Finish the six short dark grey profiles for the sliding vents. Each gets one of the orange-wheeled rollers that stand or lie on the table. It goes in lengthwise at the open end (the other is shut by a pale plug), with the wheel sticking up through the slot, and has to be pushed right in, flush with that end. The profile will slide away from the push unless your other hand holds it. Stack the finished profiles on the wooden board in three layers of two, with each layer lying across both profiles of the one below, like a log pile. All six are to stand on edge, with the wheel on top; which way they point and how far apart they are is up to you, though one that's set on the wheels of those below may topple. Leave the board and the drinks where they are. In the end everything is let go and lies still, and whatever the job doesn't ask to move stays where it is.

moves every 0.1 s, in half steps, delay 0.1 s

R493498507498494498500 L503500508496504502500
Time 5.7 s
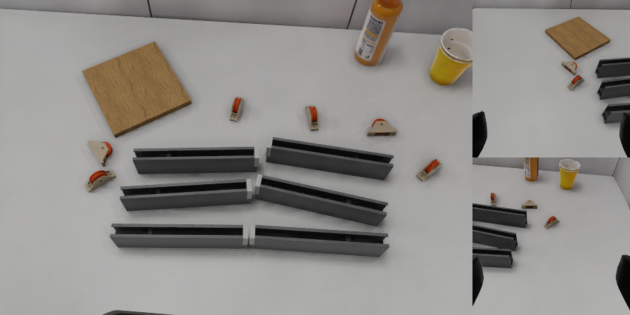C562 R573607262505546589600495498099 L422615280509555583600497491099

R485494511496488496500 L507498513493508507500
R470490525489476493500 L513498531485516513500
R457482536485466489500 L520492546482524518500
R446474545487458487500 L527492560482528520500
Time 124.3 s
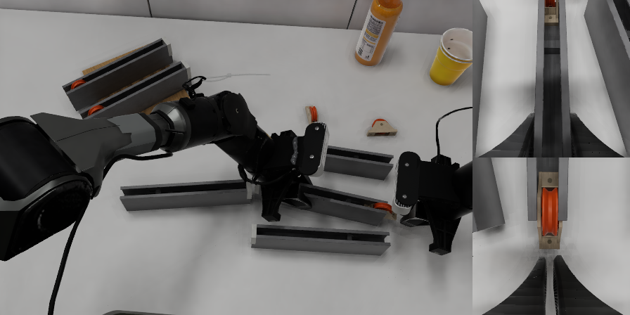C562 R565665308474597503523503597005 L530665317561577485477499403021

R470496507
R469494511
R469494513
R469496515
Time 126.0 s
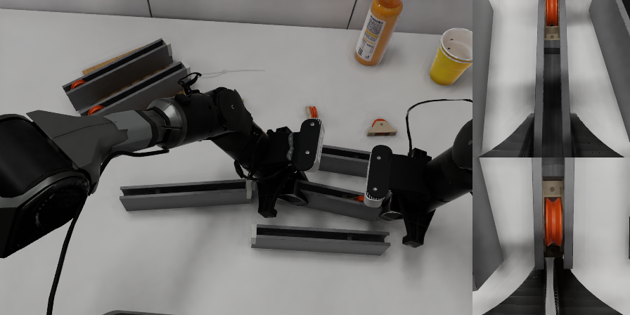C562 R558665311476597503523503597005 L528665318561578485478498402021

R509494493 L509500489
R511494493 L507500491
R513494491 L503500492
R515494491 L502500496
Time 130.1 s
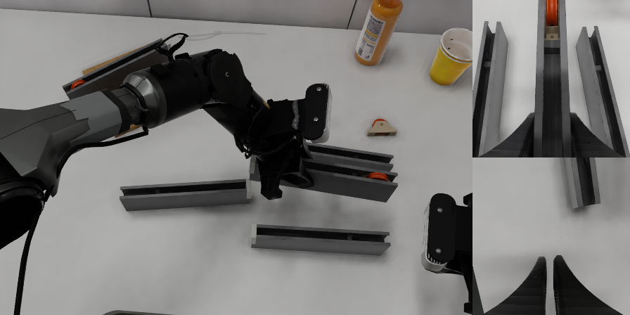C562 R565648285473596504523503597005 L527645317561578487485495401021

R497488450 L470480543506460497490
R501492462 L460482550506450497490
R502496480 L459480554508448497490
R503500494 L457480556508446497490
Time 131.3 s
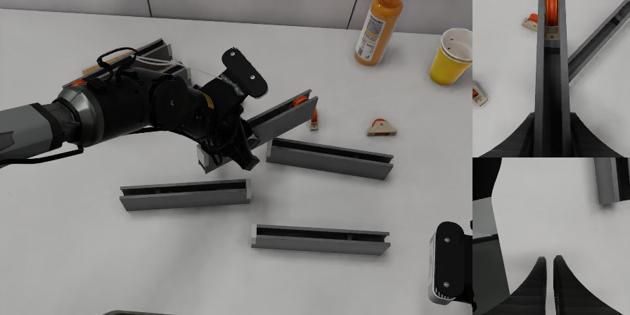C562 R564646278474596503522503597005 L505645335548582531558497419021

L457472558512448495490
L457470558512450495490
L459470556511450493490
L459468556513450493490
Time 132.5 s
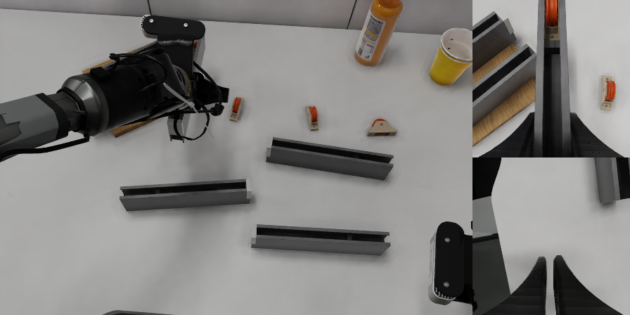C562 R564646277474597503523503597005 L480644356502581559600503491021

L456480548508454499490
L456480548508452499490
L454480548508452499490
L454480548508452499490
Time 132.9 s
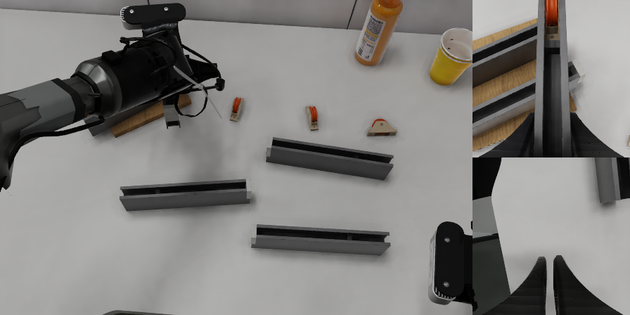C562 R564646277474597503523503597005 L472644362486581557598504519021

L452480548508454501490
L467480537508468501490
L471482533508472501490
L475482530508474499490
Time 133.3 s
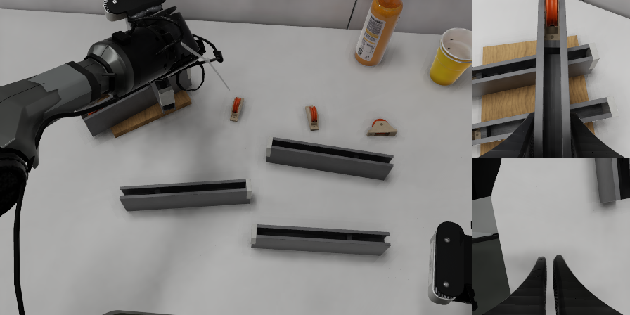C562 R564646277474597503523503597005 L465644368472580553591505541021

L475484530508474499490
L480490526506480499490
L486496519506486499490
L491500517506490499490
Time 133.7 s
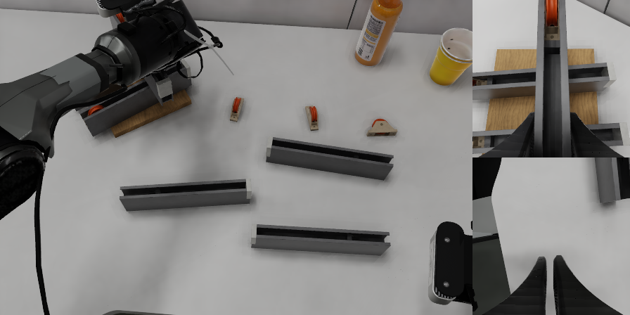C562 R564646277474597503523503597005 L461645371465580549585505553021

L495500514508492499490
L499498514508496501490
L501498514508498501490
L501494514508500501490
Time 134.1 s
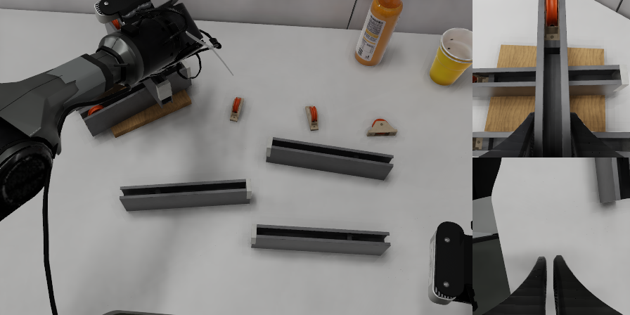C562 R564646277474597503523503597005 L460648371463580547582505557021

L501488514508502501490
L501484514508502501490
L501484514508502501490
L501484514508502501490
L501484514508502501490
L501484514508502501490
L501484514508502501490
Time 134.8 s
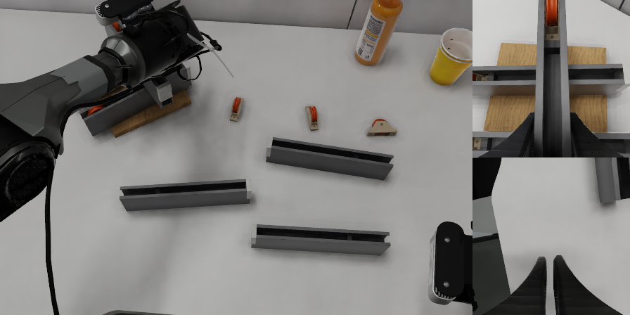C562 R564646277474597503523503597005 L460649371462580546582506557021

L503486512508502499490
L503488510506502499490
L503492506
L504492504
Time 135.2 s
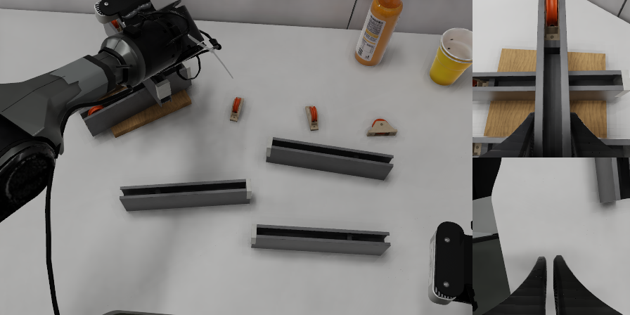C562 R564646277474597503523503597005 L460648372461579548582506557021

L504492504
L504492504
L504492504
L504492504
L504494504
L504494502
L502496502
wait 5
L502500500
L500504500
L500510500
L500516498
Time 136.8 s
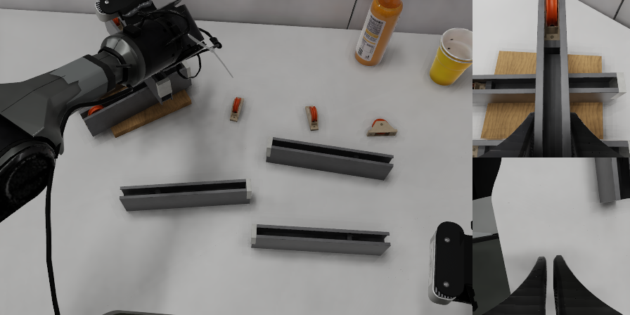C562 R564646277474597503523503597005 L460647373462578549582504557021

L500516496
L498520496
L498522496
L498526496
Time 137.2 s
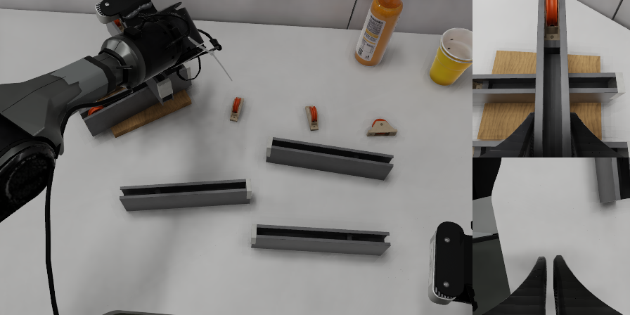C562 R564646277474597503523503597005 L460648373462578550582503557021

L498530496
L498532496
L497532494
L497532494
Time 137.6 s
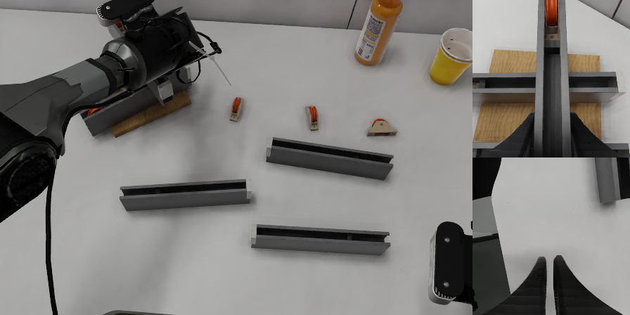C562 R564646277474597503523503597005 L460649373463578551582502557021

L497532492
L497532492494500503490
L500500500500500500490
hold
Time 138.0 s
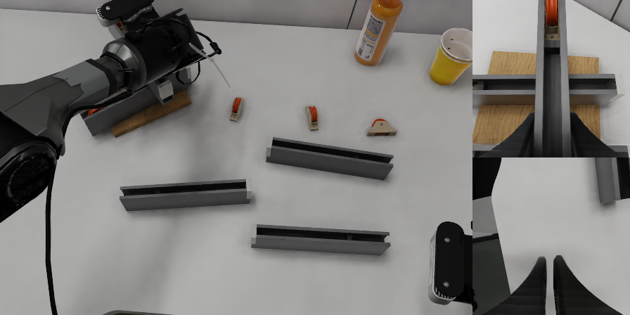C562 R564646277474597503523503597005 L460649374463577552582502557021

L500504498
L500504498
L500504498498500500522
L500504498498500500522
L500504498498500500518
L500506498
L498508496
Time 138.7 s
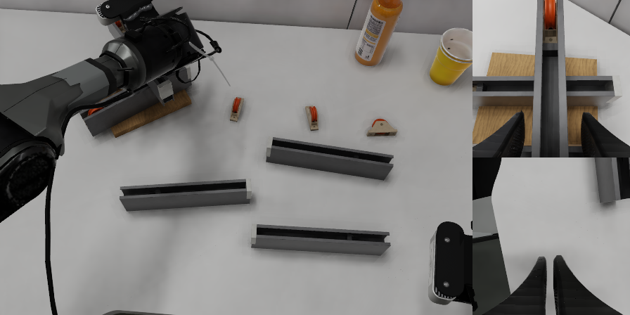C562 R564646277474597503523503597004 L460649374463577552582501557042

L498508496
L498510496
L498510496
L498510496
L498494496
L498478496
L500444498
L498412496
L511406491498508498500
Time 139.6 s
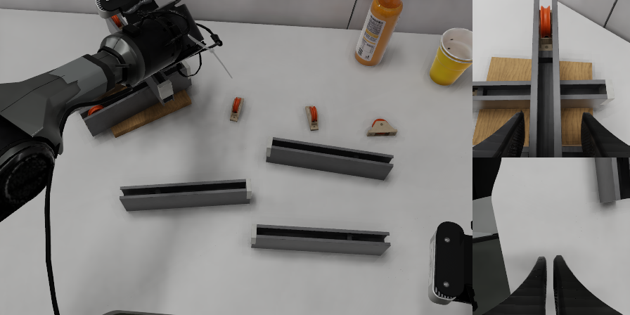C562 R564646277474597503523503597004 L461644375464577553583501556042

L525416484496520496500
L552452473490530497500
L575480465484538499500
L568496470486530499500
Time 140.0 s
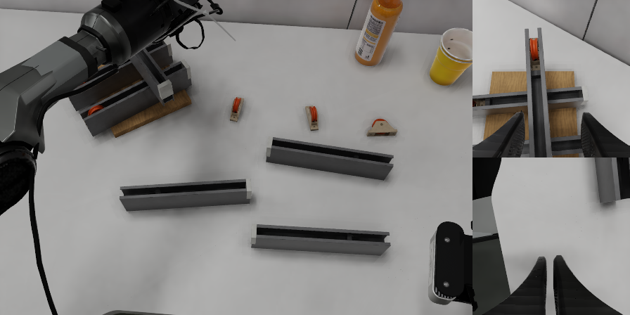C562 R564646277474597503523503597004 L465631374471578555588500547042

L571502467486532499500
L575504467484534499500
L564506472486530499500
L572508469486532499500
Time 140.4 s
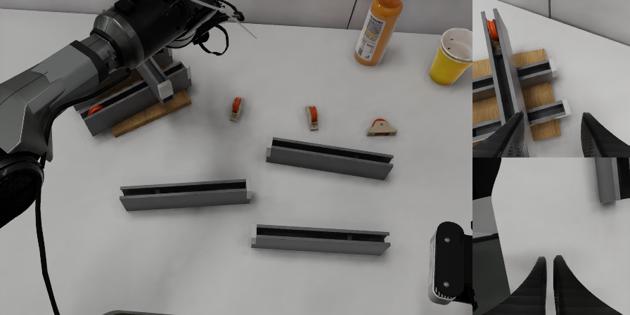C562 R564646277474597503523503597004 L477630370482582554595501530042

L577512465486536499500
L566512470488532499500
L573514467488536499489
L580514469488540499489
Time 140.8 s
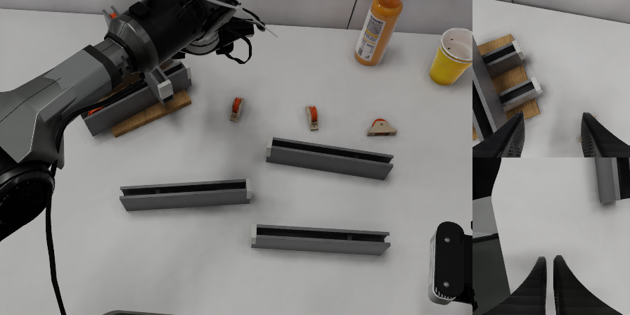C562 R564646277474597503523503597004 L487630365492585552599502513039

L566514474490532499494
L554530477486528501500
L544548480484522501500
L529572483480518506500
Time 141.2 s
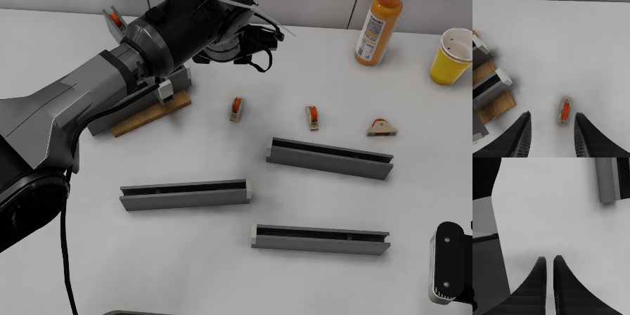C562 R564646277474597503523503597004 L497632362501588548600501496032

L517588484477516508500
L509592489479516508500
L503586492480514506500
L501566494484510503500
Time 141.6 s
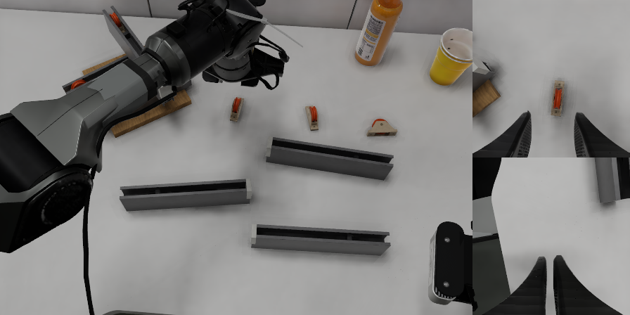C562 R564646277474597503523503597004 L500644360501592539599504487032

L502556496488510501500
L504552498492510499500
L506548497494512499500
L506544495494510499500
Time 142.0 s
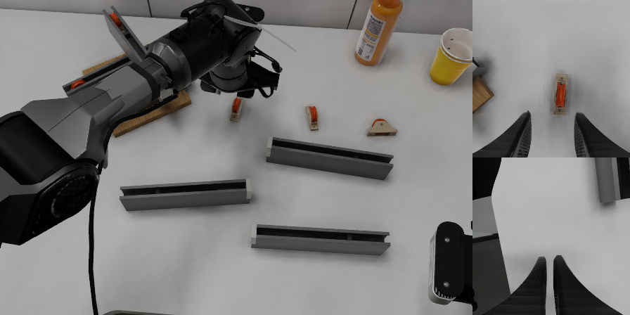C562 R564646277474597503523503597004 L499652360502594534598505481032

L504538496494508499500
L504530496496506498500
L504528496496504498500
L504528496496504498500
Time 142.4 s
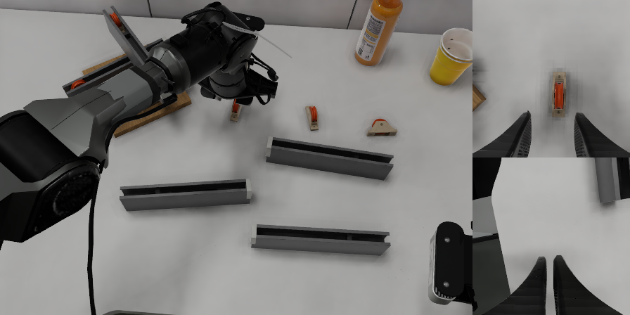C562 R564646277474597503523503597004 L499656360504595532597504477032

L504530496494504499500
L502530496494504499500
L502526496496504500500
L502520496
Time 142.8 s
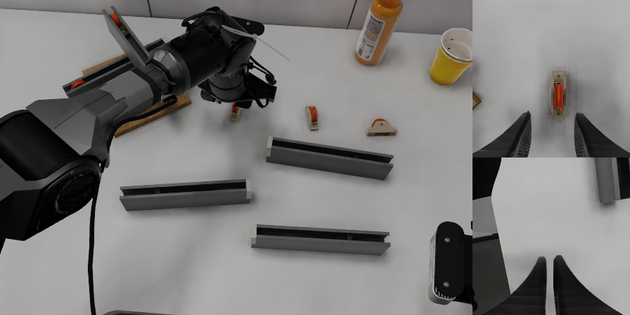C562 R564646277474597503523503597004 L499658360504595531597504475032

L504516496
L504514496
L504512496
L504512496
L504512496
L504512496
L504512496
L504512496
L504512496
L504510496
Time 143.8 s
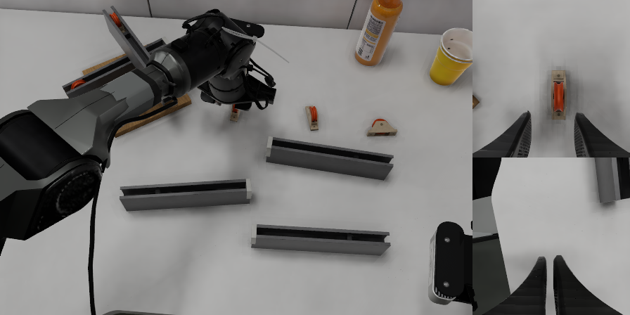C562 R564646277474597503523503597004 L499659360504595531597504475032

L502506496
L502504498
hold
hold
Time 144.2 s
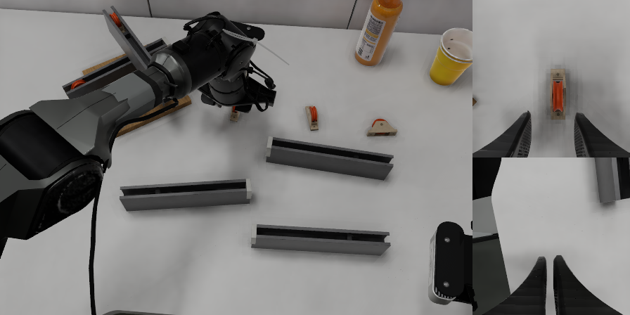C562 R564646277474597503523503597004 L499661360504595530597504475032

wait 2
L502506500
L504512502
L506524501
L506532501
L506530501
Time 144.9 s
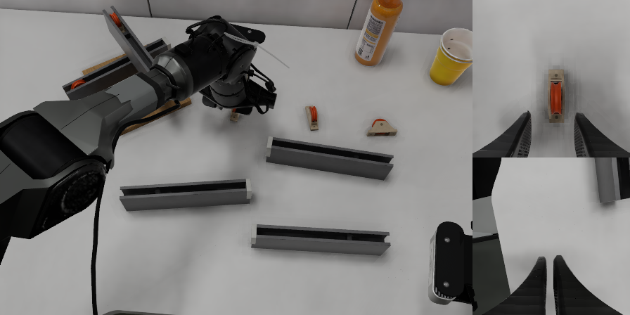C562 R564646277474597503523503597004 L499663360505595530597504474032

L504526500
L502522498
L502518498
L502518498
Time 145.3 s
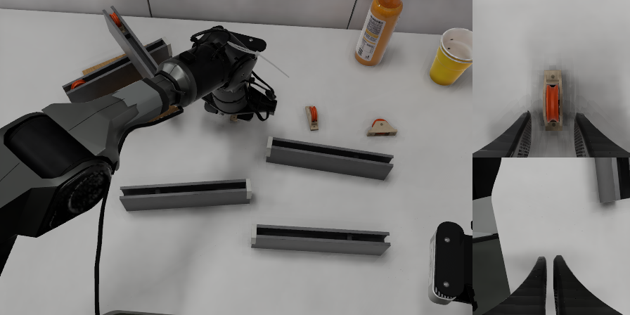C562 R564646277474597503523503597004 L500667360505595530596503473032

L502516498
L500516498
L500510500
L500506500
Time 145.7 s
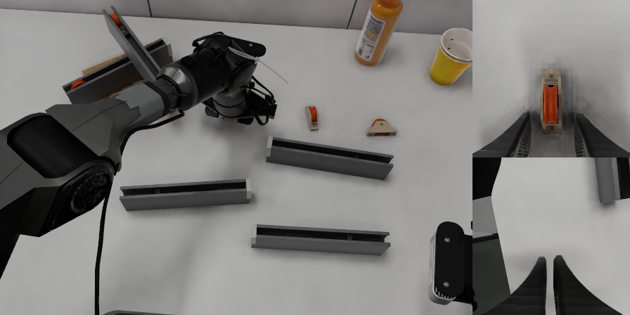C562 R564646277474597503523503597004 L500670360505595529596503474032

hold
hold
hold
L500496500
L498492502
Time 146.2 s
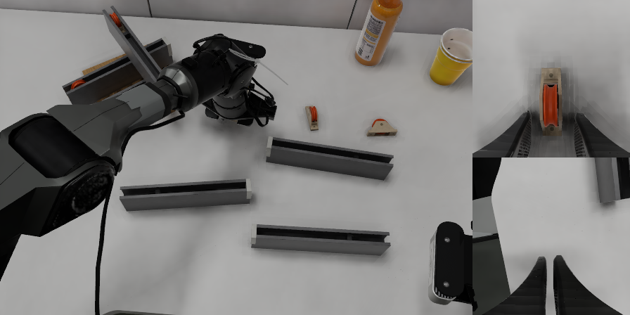C562 R564646277474597503523503597004 L500670360505595529597503474032

L498492502
L498494502
L498494502
L500492502
L500492502500500500469
L500492502500500500469
